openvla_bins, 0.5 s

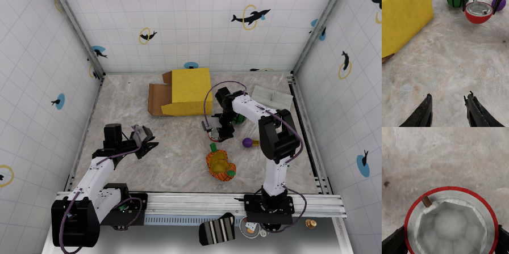R 126 30 995, -25 58 78, -26 -81 52, 77. L -160 62 911, 76 -15 63, 52 73 -45, 32. Camera 946, -3 -50 -87

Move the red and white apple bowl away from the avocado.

120 130 148 130 124 124 200 128 128 128 128 128 128 88
